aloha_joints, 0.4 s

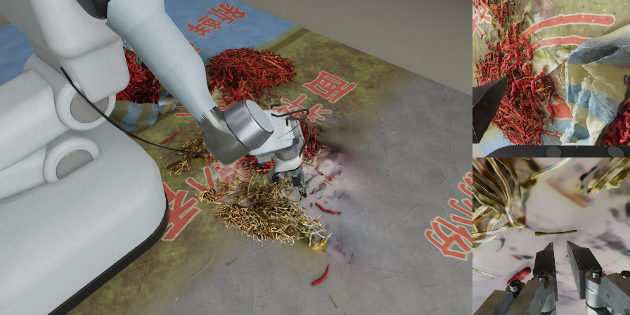R joints -51 41 -19 73 -69 4 -47, 380 -473 12, 25 -28 -93, 76 65 1, 14. L joints 45 -17 31 -108 30 -3 23, 379 218 202, 39 -43 -81, -65 49 -58, 101. Camera -344 -845 990, 51 48 -72, 69 -73 0
[0.785, -0.294, 0.534, -1.891, 0.522, -0.051, 0.404, 0.99, -0.889, 0.707, -0.326, 1.266, -1.203, 0.067, -0.813, 0.14]

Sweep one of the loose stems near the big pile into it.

[0.785, -0.294, 0.534, -1.891, 0.522, -0.051, 0.404, 1.00, -0.925, 0.708, -0.330, 1.312, -1.209, 0.021, -0.834, 0.14]
